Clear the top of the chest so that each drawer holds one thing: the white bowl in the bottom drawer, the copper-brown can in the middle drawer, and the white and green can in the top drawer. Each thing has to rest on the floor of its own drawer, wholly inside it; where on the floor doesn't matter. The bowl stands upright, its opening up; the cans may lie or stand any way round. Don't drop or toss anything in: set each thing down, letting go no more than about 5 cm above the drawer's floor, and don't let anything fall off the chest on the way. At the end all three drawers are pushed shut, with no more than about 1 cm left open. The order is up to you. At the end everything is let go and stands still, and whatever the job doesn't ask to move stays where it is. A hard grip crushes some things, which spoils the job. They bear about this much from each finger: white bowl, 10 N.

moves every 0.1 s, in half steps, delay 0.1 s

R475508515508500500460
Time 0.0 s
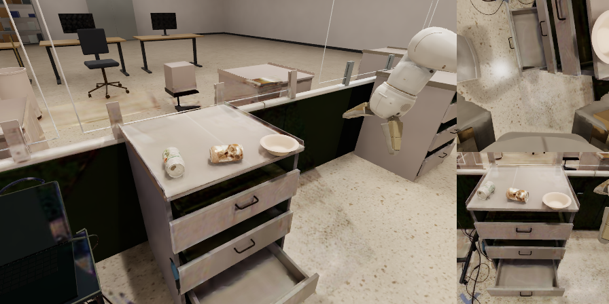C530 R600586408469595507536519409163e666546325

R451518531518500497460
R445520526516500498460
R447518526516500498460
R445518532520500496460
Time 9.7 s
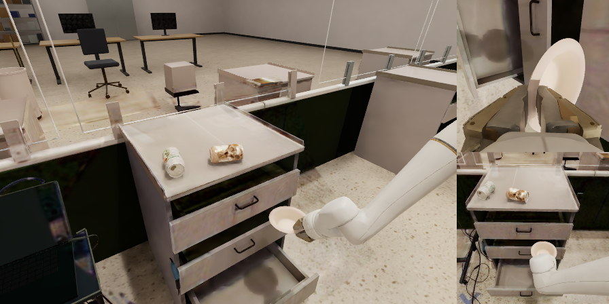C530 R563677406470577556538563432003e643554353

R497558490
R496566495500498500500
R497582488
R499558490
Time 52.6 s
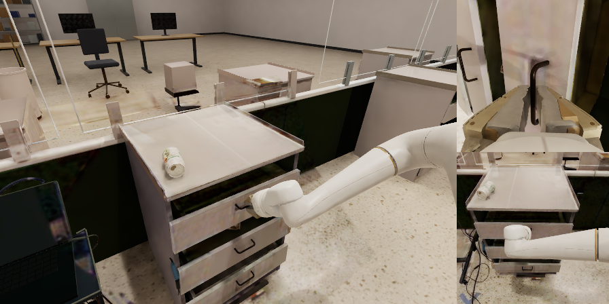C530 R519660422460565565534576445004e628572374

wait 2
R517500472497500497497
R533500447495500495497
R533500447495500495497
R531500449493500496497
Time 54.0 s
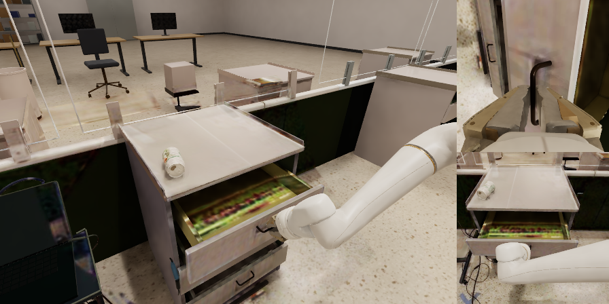C530 R538660393466575557540567437004e640562360

R537498441493500496497
R539498439493500496497
R530498452495500495497
R514498477499500498521
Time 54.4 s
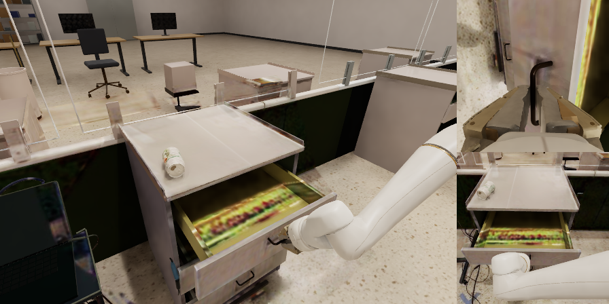C530 R545660381468579553542562433004e645558353

R503498495500498500521
R501500498500498500515
hold
R501500496
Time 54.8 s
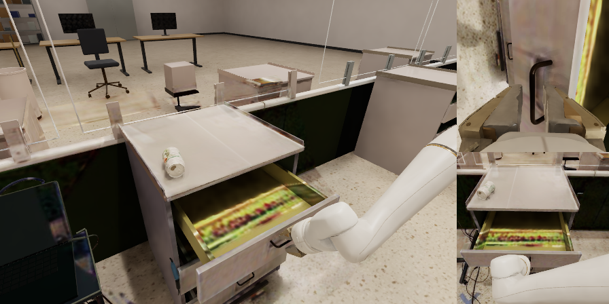C530 R546660380469579553542561433023e646557350

R501500496
hold
R508478483
R518456470
R513426480502500499540
R506410492502500501540
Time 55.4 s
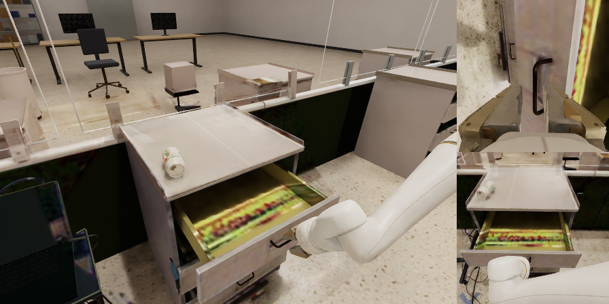C530 R548655376469580552543560433031e650554343

R499402498501502504540
R501404502501502502540
R499442502501502502530
R499480502502502501514
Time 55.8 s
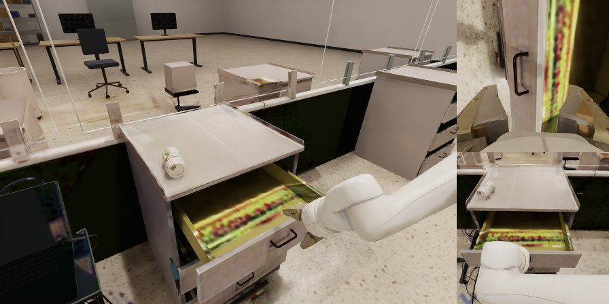C530 R549637375468579552543561433091e656549330

hold
hold
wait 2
R469476507503488495500
R440452515507478488500
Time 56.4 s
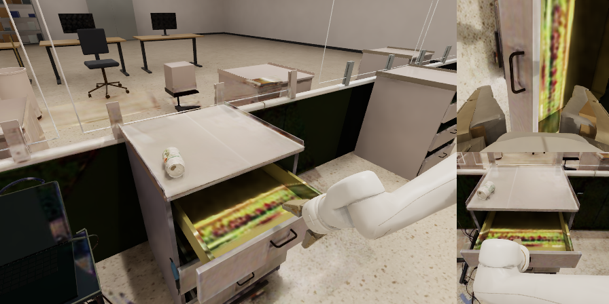C530 R548635376469579553544561435099e655549330

R419438521509474487500
R408436520508470485500
R406436519508468485500
R406436521508468485500
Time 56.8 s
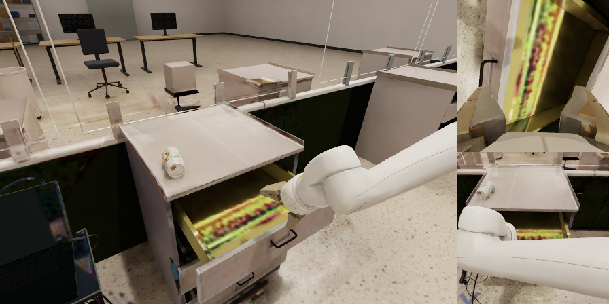C530 R532622380467579552563560451099e646552343

R407436523508470483500
R405438523508470483500
R417454524507472488500
R432468524505478490500e440506523
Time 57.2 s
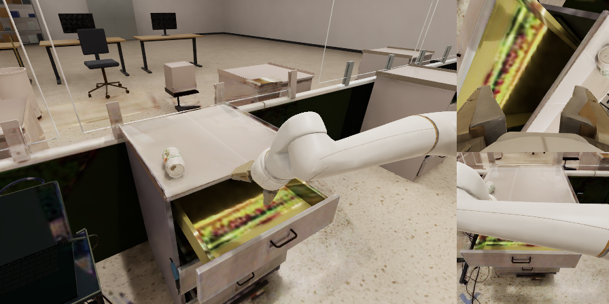C530 R514608384465579550580554472099e631556354

R439472528507482490500e442502516
R460480513505488495500
R459484518502488493500
R449484531505482490500
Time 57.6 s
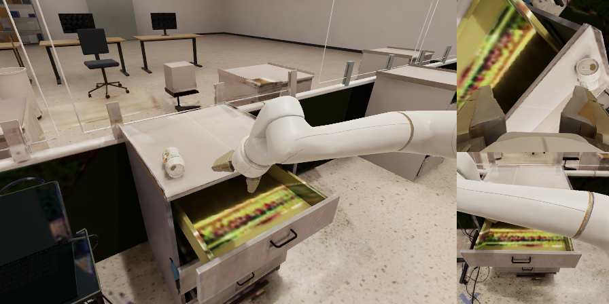C530 R503602388463579549586549485099e621557358

R437484533505480490500
R462492521502490493500
R461496524504490493500e461500503
R448492538507482490500e449502504
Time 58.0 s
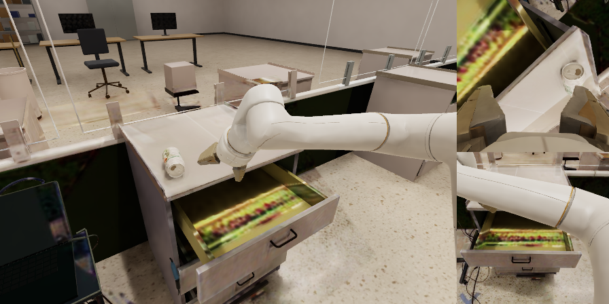C530 R493600394463580548590544496099e612560362

R438486538507480490500
R459494524503488495500
R460502528502488493500
R449498541505484490500
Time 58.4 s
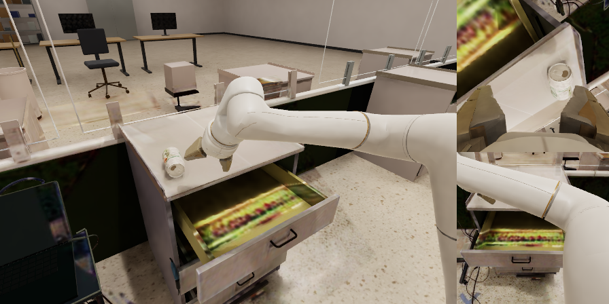C530 R484597400462580547592538510099e602561363

R438502545505482490500e433514505
R458504529504488493500e456504498
R459498531505490495500
R450498535506484492500
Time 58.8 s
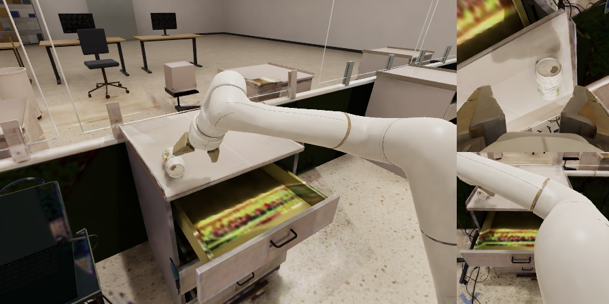C530 R474596407462580546592531522099e592564364

R448506538505484490500
R460508528504488491500
R471514523501494496500
R478520519
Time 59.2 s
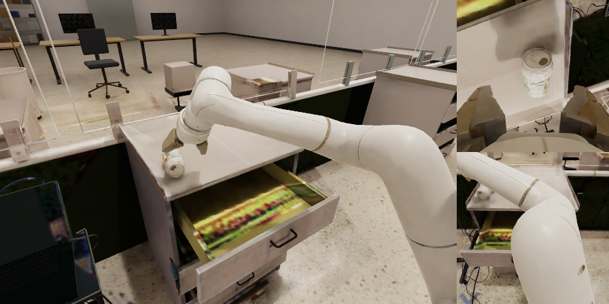C530 R465596413462581545591525532099e582568365

R482520518499498498500e482502497
R485516515e486498494
R490512515
R490512509502498499500
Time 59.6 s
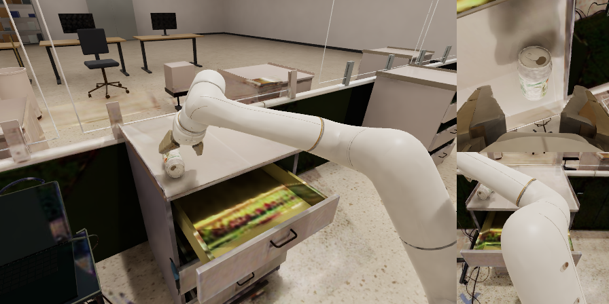C530 R462599416462581544591524533099e578569364

R492510509
R494508508
R495508510
R493508510
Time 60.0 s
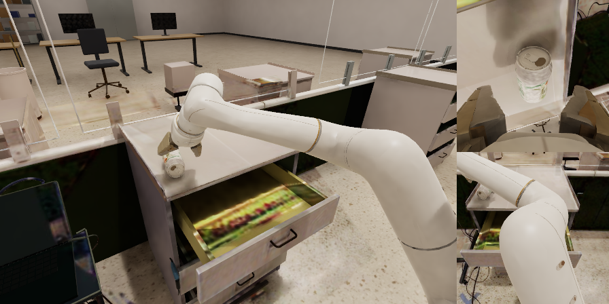C530 R461601417462581544591524534099e577570365

R494508508502498499500
R495506505
R499502504
R501502504
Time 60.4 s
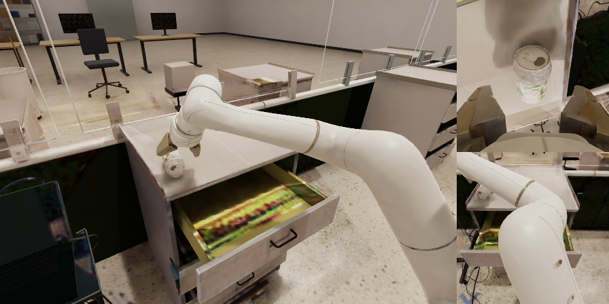C530 R460601418462581544591524535099e576571365

R501502504
R499502504
hold
hold
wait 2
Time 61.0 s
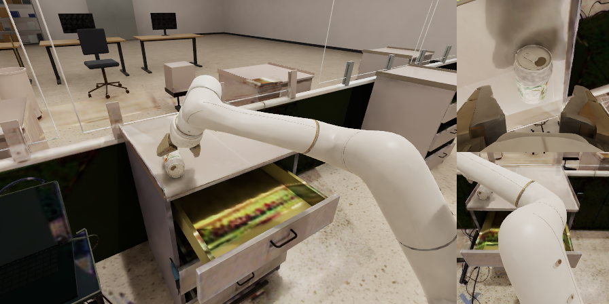C530 R460602418462581545591523535099e576571365

R491518511
R483538520
R480552524
R481550528
R481548528
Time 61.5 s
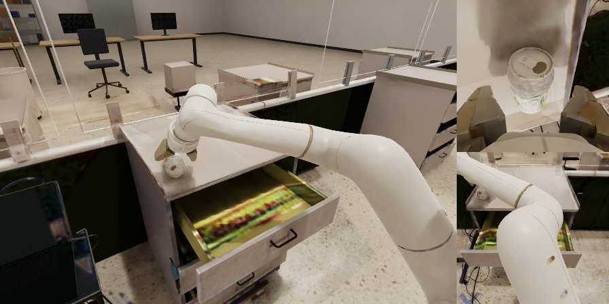C530 R456609422461581544590524536099e573574366

R481550528
R490532517499502498493
R500512508499502498493
R502498501500500500486
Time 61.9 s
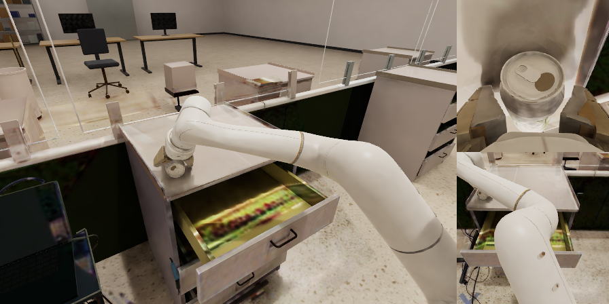C530 R453616426462581545591523535095e569579368

R502498499500500500486
R502500499498500501486
R501500498498500501486
R502500499500500500486
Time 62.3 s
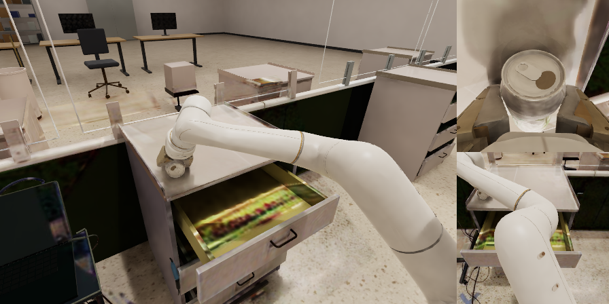C530 R453616426462581545591523535075e569579368

R499500498500500500486
R499498498500500500486
R499498498500500500486
R500498500500500500486
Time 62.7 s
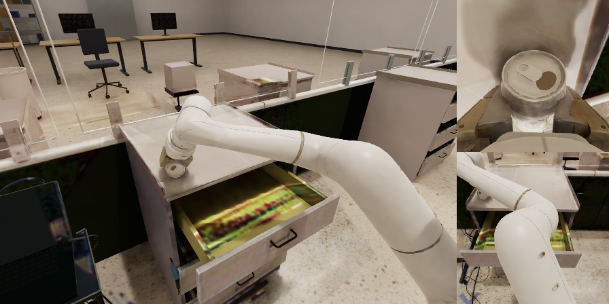C530 R453616426462581545591523535058e569579368

R500498500500500500486
R500498500500500500493
R500500500500500500493
R501478498500500500493
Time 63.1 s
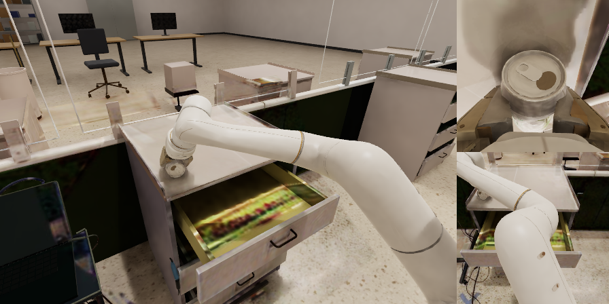C530 R453616426462581545591523535056e569578368

R503454495
R510436483
R516432470
R511456480
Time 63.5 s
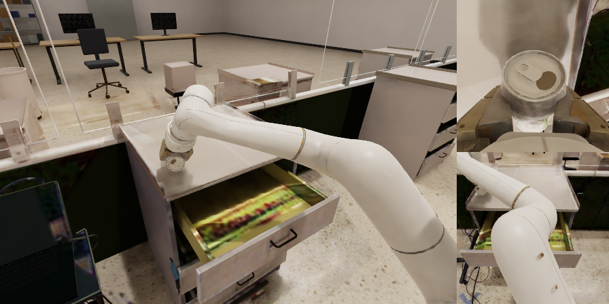C530 R455607424462581544591523535056e569577366

R502486493
hold
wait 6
R528500490
R557500480500502500490
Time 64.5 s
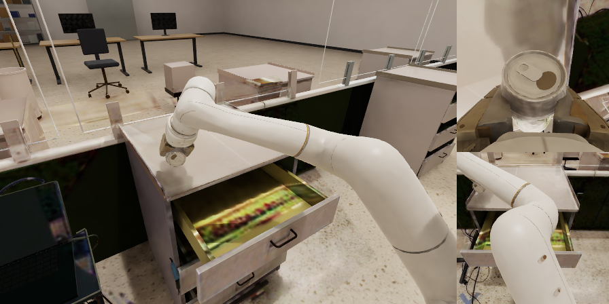C530 R456604421462581544591523535056e572574365

R563488482
R563484482501504502490
R566490477
R570488476
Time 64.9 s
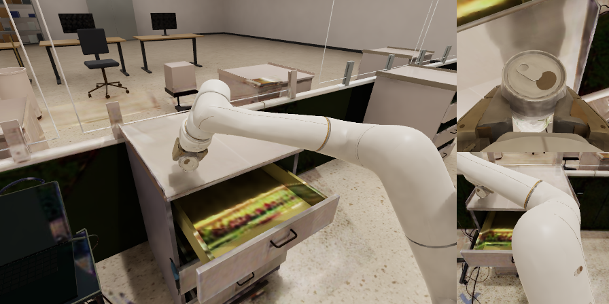C530 R468605416464582545592523533056e585567366

R550490486502502499490
R549490484
R559496475500502500490
R572488475e574464477
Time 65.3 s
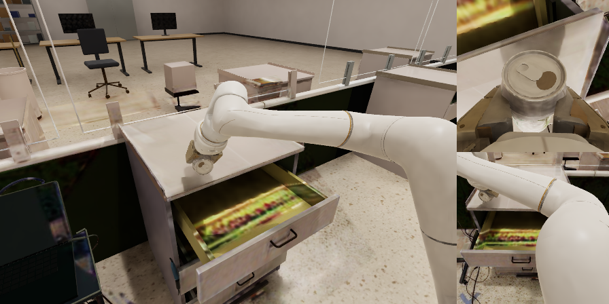C530 R480604412465582546592522532056e597562364

R549488484501502502490e553472481
R551488488
R561494480501504502490
R570490476
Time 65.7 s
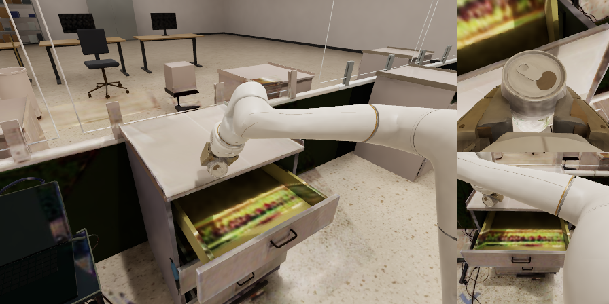C530 R491604408465582546593523530056e608557361

R547490482
R550496486502502499490
R561502480
R572500482501504502490
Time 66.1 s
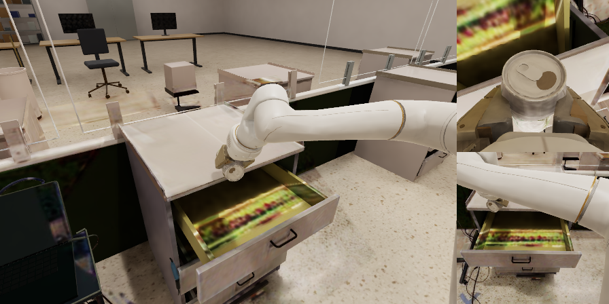C530 R502604404466582547593523528056e619553357

R549496490
R548506499
R556522501500502500490
R571524507
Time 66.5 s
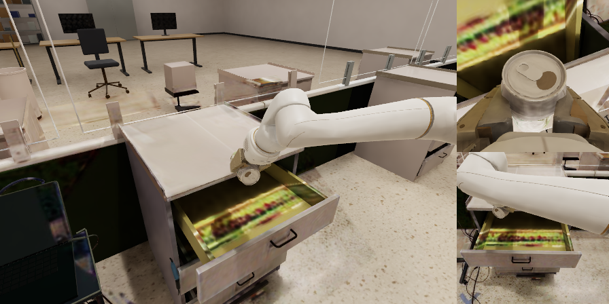C530 R514606403466582547594523526056e630551352

R547514503502502499490
R541520513502504499490
R541536519
R552542529500504500490
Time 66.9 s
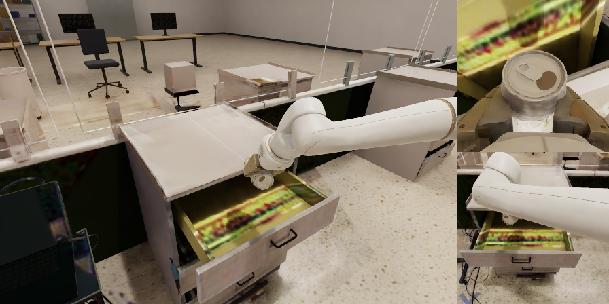C530 R524612405468582548594523525056e637549348

R537526519
R533528522
R537538527502502501490
R547548534
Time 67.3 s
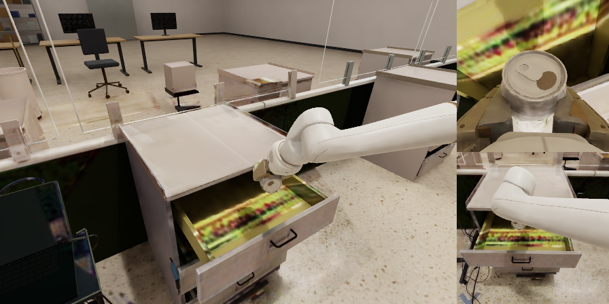C530 R531619409468581548594523523056e642549346

R532534524500504500490
R526540526
R521554529
R528566534499504498490
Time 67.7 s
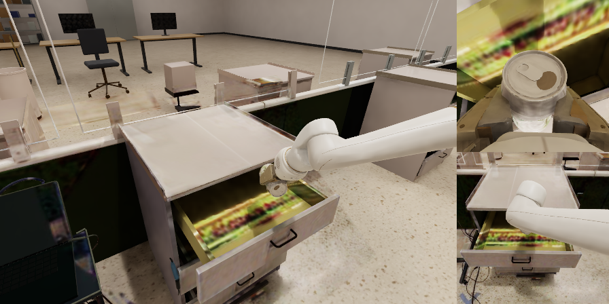C530 R537627414468581549595524522056e644550346

R519544522
R507546519
R499558525
R499574527
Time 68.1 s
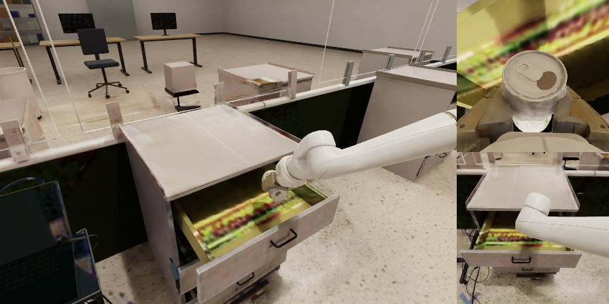C530 R539638419469581550595523520056e643552350

R501552516
R496550514
R487558520
R485574521
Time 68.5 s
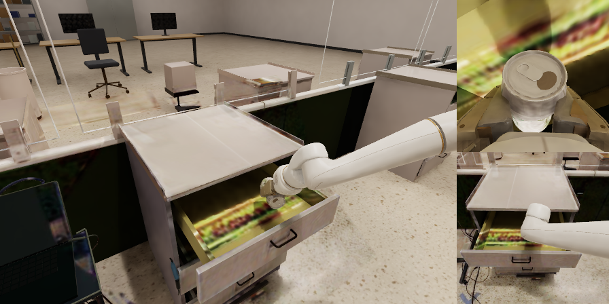C530 R539649424470581550595523520056e639555356

R491548511
R494538508
R492540515
R490548515
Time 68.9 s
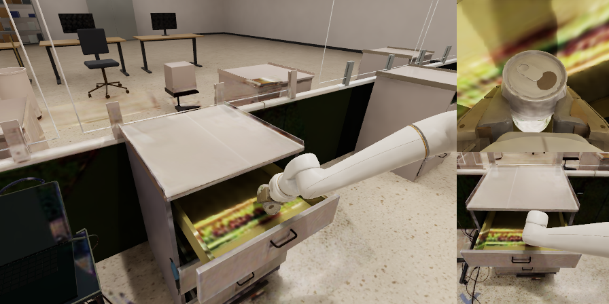C530 R537659427470581550595523520056e635558362

R491546513
R494526508500500500533
R497510503500500500533
R498500501500498500522
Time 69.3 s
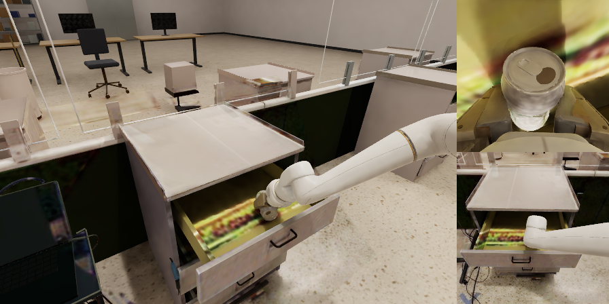C530 R536666429470581550595523520074e632561366

R498500501500500500505
hold
hold
hold
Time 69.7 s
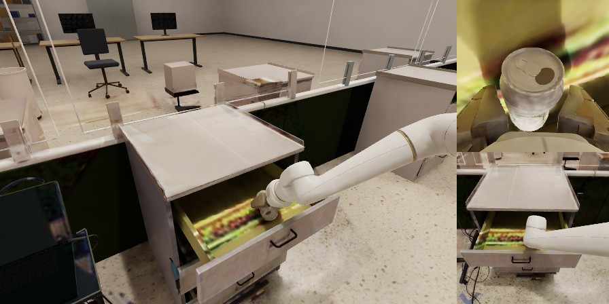C530 R536666429470581550595523520088e632561365

R507478490
R514460477
R518442468
R521438465
R526426459
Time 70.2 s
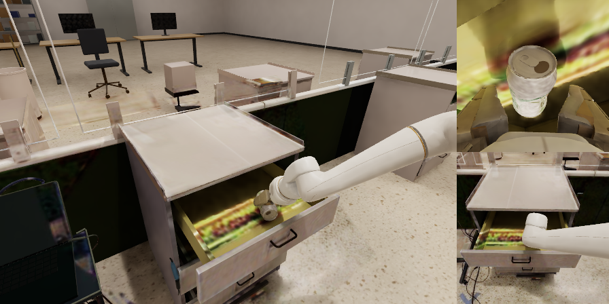C530 R538659424470582549595523520088e636557360

R529420456
R526422459
R524428462
R514458477
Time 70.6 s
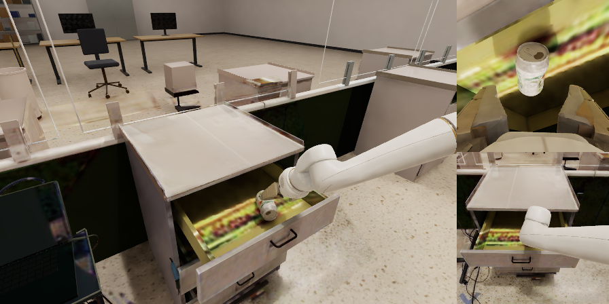C530 R543644416470582549595523520088e644552350

R506484492
R501500496
hold
hold
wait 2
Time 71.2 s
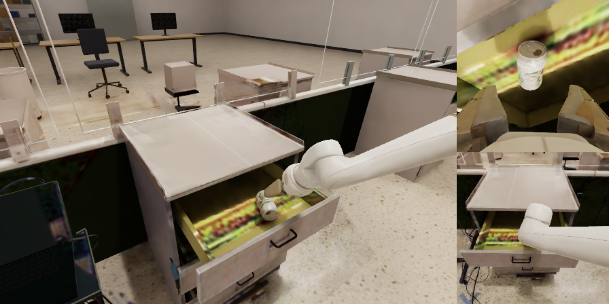C530 R544641414470581550595523520088e646550346

hold
hold
R523498479500500500460
R544498456500500500460
R544494456502500499460
